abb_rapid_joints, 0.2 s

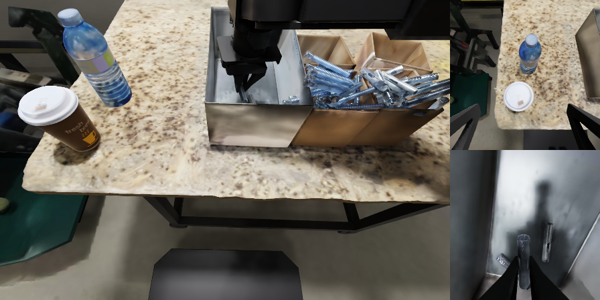R joints -90 14 95 -98 -112 -70 63, 553 -9 70, 6 6 -100, 21 -98 -4, 13. L joints 114 -74 -83 147 83 73 -86, 421 302 273, 65 0 -76, 1 -100 0, 99. Torso joints 100. Base. Camera 219 24 358, 52 -1 -85, 2 -100 2
T_ROB_R: MoveAbsJ [-90.5,14.3,95.2,-98.2,-111.8,-70.1,63.2], vmax, fine, tool0;
T_ROB_R: g_MoveTo 12.6;
T_ROB_L: MoveAbsJ [114.2,-74.4,-83.4,147.1,83.3,72.7,-86.2], vmax, fine, tool0;
T_ROB_L: g_MoveTo 99.4;
Set_torso [100.0];
Set_base [0.0,0.0,0.0];

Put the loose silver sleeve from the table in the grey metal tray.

T_ROB_R: MoveAbsJ [-88.1,14.3,95.8,-97.8,-111.3,-69.7,62.1], vmax, fine, tool0;
T_ROB_R: g_MoveTo 0.0;
